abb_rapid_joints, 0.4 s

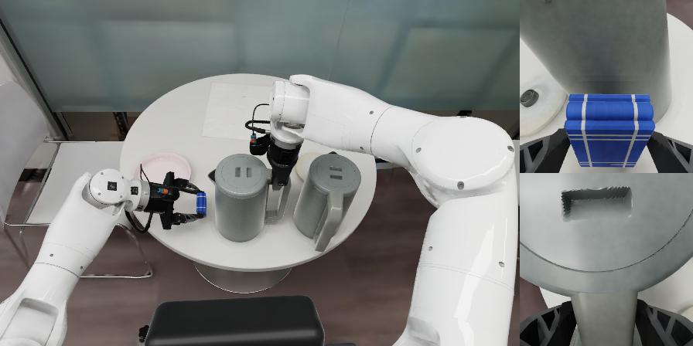R joints 22 -68 -38 -72 51 39 61, 503 -116 213, 1 6 -100, 99 -10 0, 34. L joints 60 -59 -64 -72 4 -8 -67, 504 86 99, 22 -78 -59, -94 0 -34, 51. Camera 7 4 870, 62 -9 -78, -6 -100 7
T_ROB_R: MoveAbsJ [21.8,-67.8,-37.9,-72.3,50.5,38.6,61.2], vmax, fine, tool0;
T_ROB_R: g_MoveTo 33.9;
T_ROB_L: MoveAbsJ [60.1,-59.0,-63.6,-71.7,3.9,-7.6,-67.5], vmax, fine, tool0;
T_ROB_L: g_MoveTo 51.1;

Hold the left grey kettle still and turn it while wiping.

T_ROB_R: MoveAbsJ [22.4,-64.4,-35.9,-76.5,53.9,44.0,57.1], vmax, fine, tool0;
T_ROB_R: g_MoveTo 0.0;
T_ROB_L: g_MoveTo 10.7;
